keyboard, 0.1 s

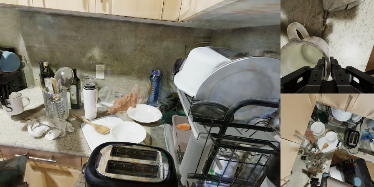R -661 397 665, -1 100 5, 10 6 -99, 9. Camera 519, 4 39 92, 99 -10 0

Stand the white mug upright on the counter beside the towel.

> x9
